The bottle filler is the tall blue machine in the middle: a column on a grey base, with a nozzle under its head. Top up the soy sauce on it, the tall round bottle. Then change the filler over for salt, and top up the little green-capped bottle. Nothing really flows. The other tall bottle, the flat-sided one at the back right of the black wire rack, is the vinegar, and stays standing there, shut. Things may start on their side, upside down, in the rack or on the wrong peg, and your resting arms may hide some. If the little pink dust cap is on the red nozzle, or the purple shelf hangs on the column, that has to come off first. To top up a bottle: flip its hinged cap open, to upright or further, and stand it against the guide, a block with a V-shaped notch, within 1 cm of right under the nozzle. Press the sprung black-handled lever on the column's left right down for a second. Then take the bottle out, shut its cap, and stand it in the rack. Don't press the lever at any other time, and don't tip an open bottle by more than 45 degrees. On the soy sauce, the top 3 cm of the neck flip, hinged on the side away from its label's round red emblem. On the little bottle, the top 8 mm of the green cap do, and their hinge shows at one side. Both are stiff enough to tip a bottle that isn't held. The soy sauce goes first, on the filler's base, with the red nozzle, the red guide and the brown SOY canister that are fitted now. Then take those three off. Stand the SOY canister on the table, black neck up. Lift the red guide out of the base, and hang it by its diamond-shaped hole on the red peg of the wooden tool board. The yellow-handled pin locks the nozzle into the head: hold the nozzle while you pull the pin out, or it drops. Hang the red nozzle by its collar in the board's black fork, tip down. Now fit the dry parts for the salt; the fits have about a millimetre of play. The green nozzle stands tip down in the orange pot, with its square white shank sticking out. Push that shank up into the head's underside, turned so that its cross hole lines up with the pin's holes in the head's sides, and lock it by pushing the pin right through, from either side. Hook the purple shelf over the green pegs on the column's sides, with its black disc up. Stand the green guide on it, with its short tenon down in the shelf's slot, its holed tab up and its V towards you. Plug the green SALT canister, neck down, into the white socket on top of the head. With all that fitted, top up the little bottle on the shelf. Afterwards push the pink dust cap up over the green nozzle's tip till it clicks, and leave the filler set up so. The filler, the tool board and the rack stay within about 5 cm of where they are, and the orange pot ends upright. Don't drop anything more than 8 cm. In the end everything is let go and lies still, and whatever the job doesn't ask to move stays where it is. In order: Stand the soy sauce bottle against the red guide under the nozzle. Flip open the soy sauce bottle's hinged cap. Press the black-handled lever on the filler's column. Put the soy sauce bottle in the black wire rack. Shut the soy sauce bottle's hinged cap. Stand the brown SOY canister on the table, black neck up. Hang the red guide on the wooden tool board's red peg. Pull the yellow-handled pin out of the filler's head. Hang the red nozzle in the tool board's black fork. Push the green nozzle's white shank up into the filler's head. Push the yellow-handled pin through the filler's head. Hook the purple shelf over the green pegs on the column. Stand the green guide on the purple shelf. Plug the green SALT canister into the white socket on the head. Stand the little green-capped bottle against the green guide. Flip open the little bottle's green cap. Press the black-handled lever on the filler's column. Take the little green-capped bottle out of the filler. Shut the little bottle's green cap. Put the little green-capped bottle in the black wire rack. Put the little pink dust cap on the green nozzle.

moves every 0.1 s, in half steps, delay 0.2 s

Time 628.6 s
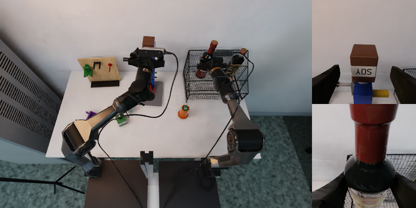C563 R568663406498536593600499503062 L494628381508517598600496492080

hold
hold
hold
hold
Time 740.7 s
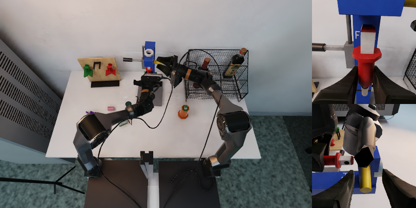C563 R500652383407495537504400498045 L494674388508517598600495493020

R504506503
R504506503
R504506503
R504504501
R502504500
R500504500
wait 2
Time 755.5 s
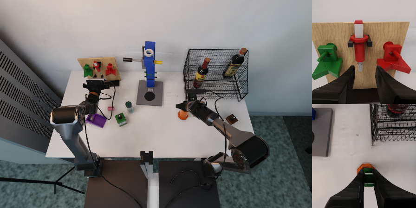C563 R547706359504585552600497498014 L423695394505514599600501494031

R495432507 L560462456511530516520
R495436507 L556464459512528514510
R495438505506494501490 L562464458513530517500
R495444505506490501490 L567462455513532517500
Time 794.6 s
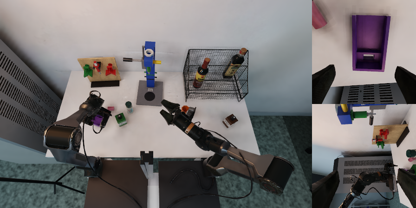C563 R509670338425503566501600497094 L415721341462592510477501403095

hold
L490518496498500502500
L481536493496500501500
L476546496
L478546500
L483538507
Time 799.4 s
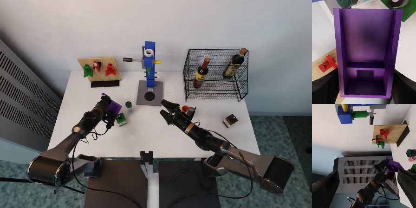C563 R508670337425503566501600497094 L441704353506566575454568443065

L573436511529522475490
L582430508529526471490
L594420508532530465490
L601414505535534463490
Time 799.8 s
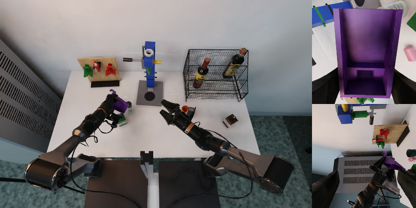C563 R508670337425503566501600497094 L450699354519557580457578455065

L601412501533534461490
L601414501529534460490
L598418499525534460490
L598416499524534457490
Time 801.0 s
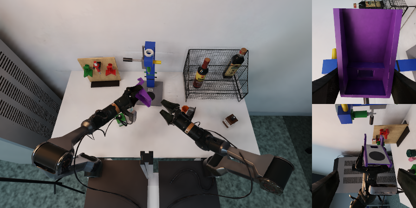C563 R508670337425503566501600497094 L486676355572511569492599492065

L521458498509508485490
L515462496506506489490
L511464498506504491490
L509466497506502491490
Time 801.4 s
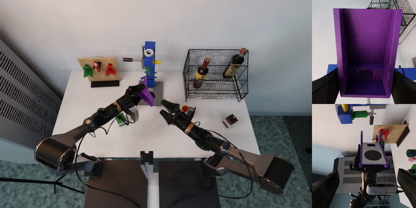C563 R508670337425503566501600497094 L488674355574508566496600493065

L509468497508502491490
L509468497507502493490
L504470499507502493490
L502478500505500495490
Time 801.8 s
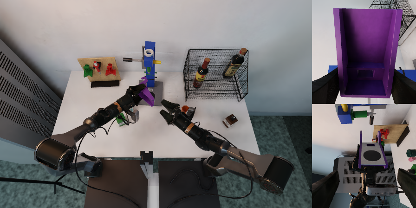C563 R508670337425503566501600497094 L489673354575507566497600494065

L500484500
L498490500
L498494498
L500496498
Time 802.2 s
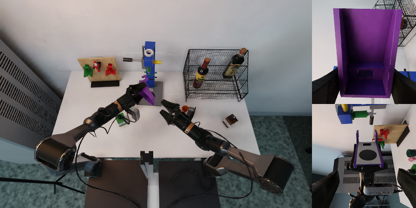C563 R508670337425503566501600497094 L490671355575504566499600495065

hold
hold
hold
hold
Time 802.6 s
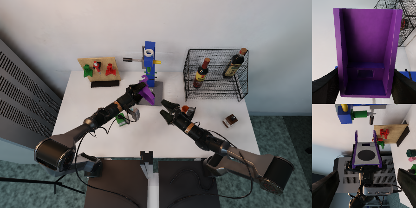C563 R508670337425503566501600497094 L490670354575503566499600496065

R483498517500498500500
R466498535500496498500
R452492542
R453494538
R462492532
R469494525
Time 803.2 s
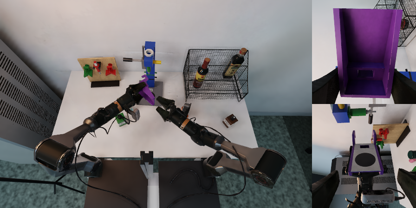C563 R501670344424505565503600496094 L490670354575503566499600496065

R474494520
R479494517
R483494515
R486494512
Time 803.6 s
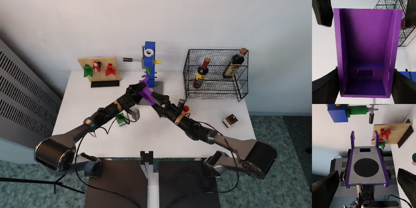C563 R497670348424505565503600496094 L490670354575503566499600496065

R486494510
R486494510
R486494510
R491494507
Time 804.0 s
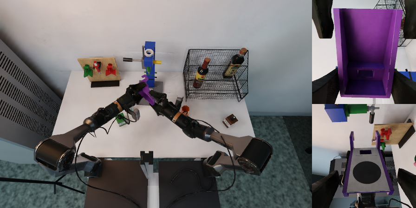C563 R494670350424505565503600496094 L490670354575503566499600496065

R495494503
R500494500
R500494500
R500496500502498502460
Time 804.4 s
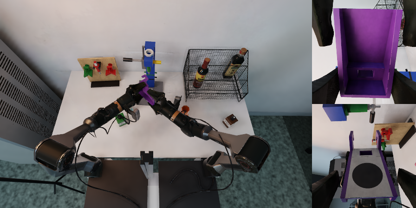C563 R493670350424505565503600496094 L490670354575503566499600496065

R500496500502498502460
R500496500500500502471
R500500498500500500487
R500500498500500500487
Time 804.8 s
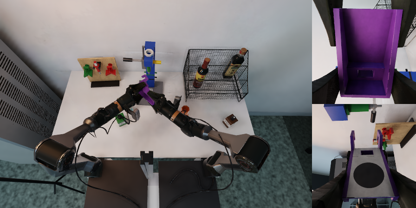C563 R493669350424504565502600497065 L490670354575503566499600496065

R502500500500500500487
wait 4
L500500500500500500530
L500500500500500500530
L500502500500500500521
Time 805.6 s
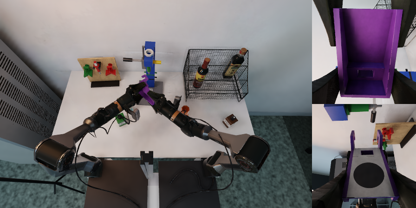C563 R493669350424504565502600497065 L490670354575503566499600496073

hold
hold
hold
hold
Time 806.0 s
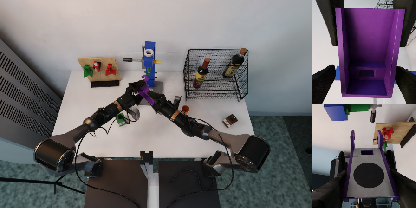C563 R493669350424504565502600496065 L490669354575503566499600497094

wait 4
L477504480
L454504462
L456504462
L455502458498502500500
L449504453496502497500
L455504466491498492500
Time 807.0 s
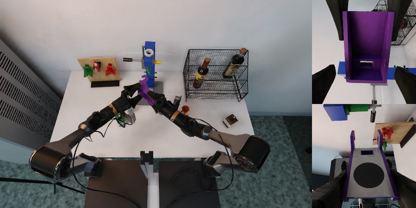C563 R493669350424504565502600496065 L484669349575502566500600496094

L469506480486498487500
R499510508506504491490 L478508496486496487500
R498522514512510480490 L482508501486494487500
R496534522518516469490 L474510510484492485500
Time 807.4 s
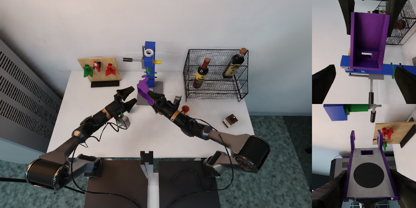C563 R493669350424504565503600498065 L478669345574501567506599491094

R495542528519518463490 L465512516479488478500
R496544532519520461490 L448516530475482471500
R494540533519520461490 L438524540469478468500
R494538533519518459490 L429532548467476466500
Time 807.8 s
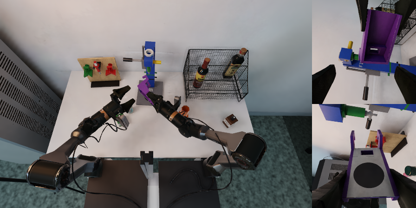C563 R494676354431511572523597507065 L473670347571500571516597484094

R495538532517518458490 L426536552466474464500
R495536532515518458490 L424536552468474462500
R495538530513518458490 L424534552470474462500
R494524521509514471490 L445526537478482474500
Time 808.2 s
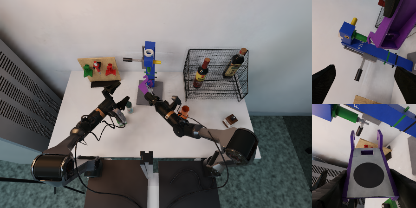C563 R495683359442519579546588513065 L463673355560500580537589472094

R495524519509512471490 L445526537480482474460
R494524521509514469490 L438526542480480472460
R495516519510512475490 L445522535484484475463
R497518520509512473490 L441520538484482473483
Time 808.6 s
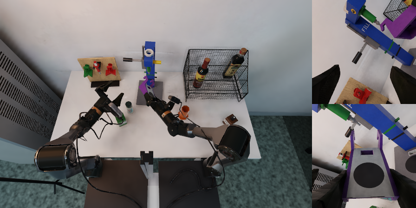C563 R495688362452525584563576514065 L454677362551502586553578467060

R496520522509514471490 L436520542485480471494
R495516517508512475490 L445518537486482475500
R495518519509514473490 L438520540486480473500
R495520519507514469490 L432522543487480469500
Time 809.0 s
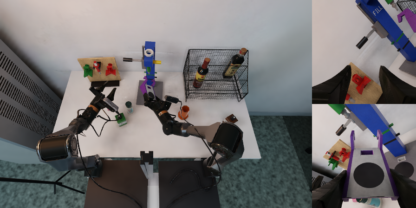C563 R495692365462529588576564512065 L445680368542503591566567467043

R493514517507512473490 L441520538488482474500
R495516517507512471490 L436520540489480472500
R495518517507514469490 L432524541489478470500
R493516515507512473490 L437522538490480474500
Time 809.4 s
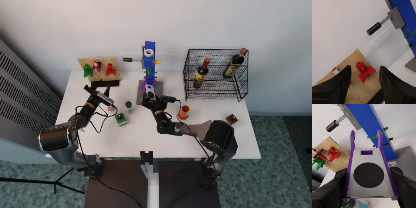C563 R495696368473531591587548509065 L435683375532504595580553471043

R494518513505512470490 L433522537491480472500
R493518515504514468490 L430524541491480470500
R494514513503512472490 L437524536493482472500
R496514513503514470490 L435526537493480470500
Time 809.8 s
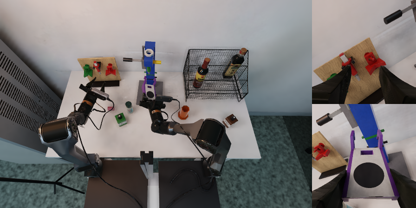C563 R494700371485533593595532504065 L425686381522505597589539478043

R496514511503514470490 L430526541495478469500
R496512510502512474490 L437522536497480471500
R497510508502512476490 L437522536497480471500
R497506508502510478490 L441520534499482473500
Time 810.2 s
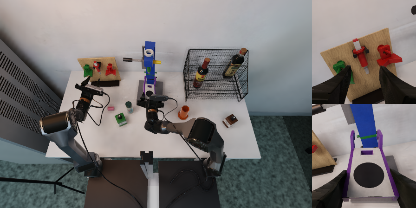C563 R494702373495533594599517499065 L416689387513506599596526486043

R495504507501510480490 L446520533498482475500
R495502505501508482490 L454518529500484476500
R495500503500506486490 L463516526499486480500
R496500501502506488490 L470514523501490482500
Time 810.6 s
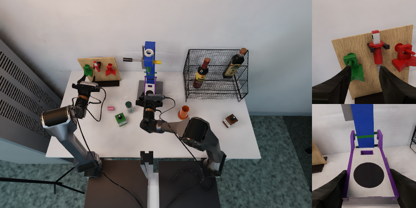C563 R494703375505533594600504494065 L408692393503505600599511497043

R496498501501504492490 L477510518500492486500
R495498505 L481510517500494486500
R494496511 L485506516502494488500
R493496515 L487506518502494488500
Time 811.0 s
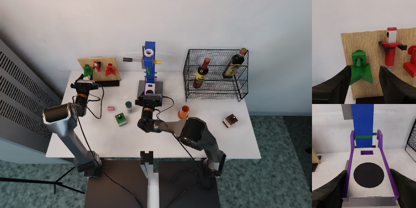C563 R494703375508532594600499492065 L404693396498504600600503501043

R494498513 L491504515502496490500
R496500510 L494504513502498490500
R493500505 L496504513502498490500
R491500503 L498504510501498494500
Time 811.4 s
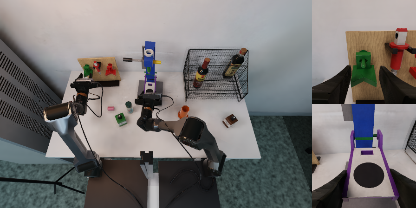C563 R495703377509532594600499491065 L402694398496503600600498504043

R492500501 L499502506
R492500501 L499502504
R492500501
R494500501
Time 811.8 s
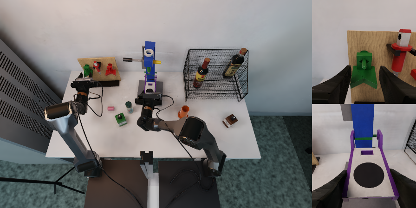C563 R494703377509531594600499491065 L402694399495503600600497505043

R494502501
R496500499
hold
hold
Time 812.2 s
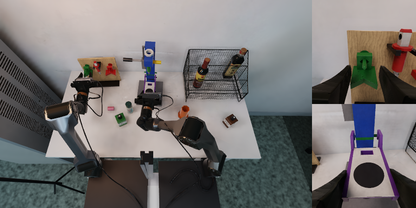C563 R494703377508532594600499492065 L402694399495503600600496505043

hold
R499500506
R496500511
R497500516500502498490
R499500518
R503500519
R506502513
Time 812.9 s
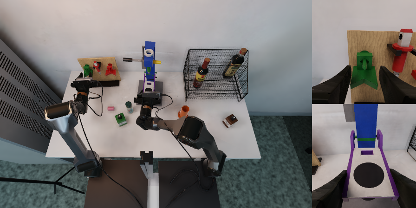C563 R493703379508531595600500491065 L402694399495503600600496505043

R505502509
R503502505
hold
hold
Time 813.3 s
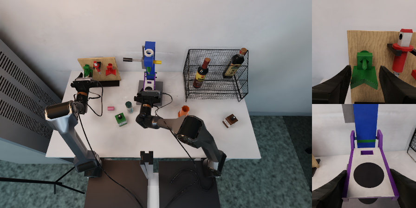C563 R493703380509531595600499491065 L402694399495503600600496505043

hold
hold
hold
hold
hold
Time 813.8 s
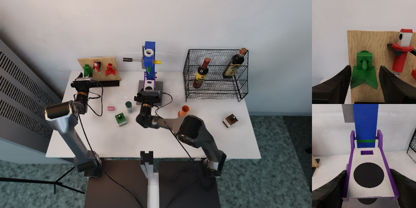C563 R493703381509531594600498491065 L402694399495503600600496505043

R501502494
R502502488
R502502488
R503502494
R504502503
R503502505
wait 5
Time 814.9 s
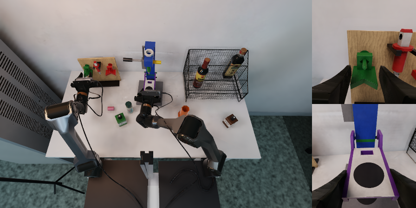C563 R493703381509532594600498491065 L402694399495503600600496505043

hold
R499498504
R500498510
R500498514
R501498516
R501498516
R501498518
R499498516
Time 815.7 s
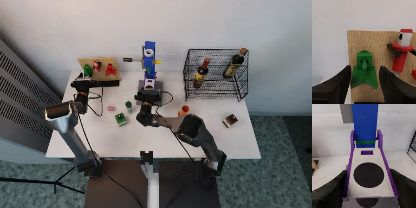C563 R494703384509532594600499490065 L402694399495503600600496505043

R499500516
R499500516
R500500514
R500498514
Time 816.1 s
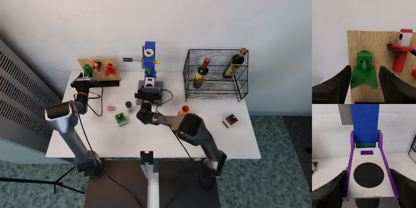C563 R494703386509532594600499490065 L402694399495503600600496505043

R501498516
R500498514
R500502512
R500504512
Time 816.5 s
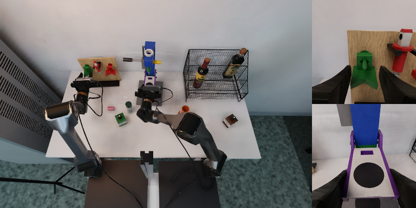C563 R494703389509532594600499490065 L402694399495503600600496505043

R499510508
R499514506
R500512502
R500512502
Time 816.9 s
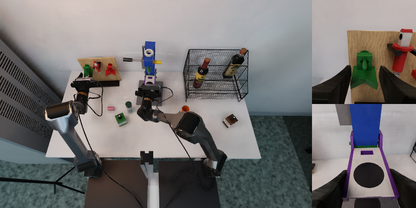C563 R494705390509532594600498491065 L402694399495503600600496505043

R500514500
R500514500
R500510500
R502506500
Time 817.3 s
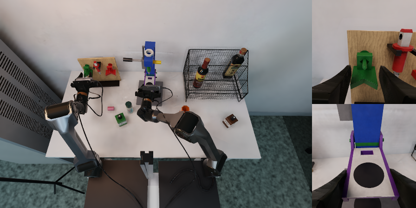C563 R493707390509532594600498491065 L402694399495503600600496505043

R502504498
hold
hold
R502502500500500500530
R502502500500500500530
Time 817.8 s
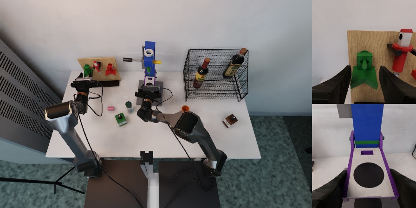C563 R493707390509532594600498491065 L402694399495503600600496505043

R502502498500500500521
R504504499
R504506499
R504504499
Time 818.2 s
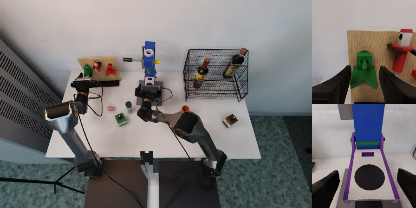C563 R493707390508531595600499492094 L402694399495503600600496505043

R502504498
hold
hold
hold
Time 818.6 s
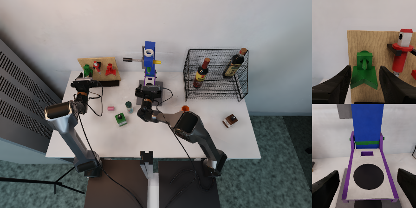C563 R493707390509531595600498491094 L402694399495503600600496505043

hold
L497498518502500500500
L495496532506498501500
L493496537506498501500
L496498526
L494498521
L495500519
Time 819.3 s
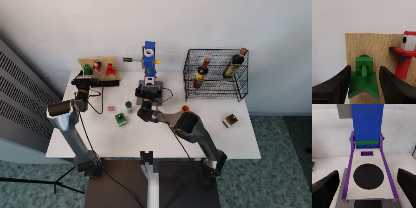C563 R493707390509531595600498491094 L402694404495500600600496505043

L495504519
L495504519
L493504515
L495504515
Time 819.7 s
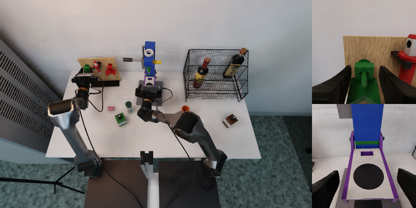C563 R493707390509531595600498491094 L401693407495499600600497505043

L495504515
L496504513
L495504507
L495504503
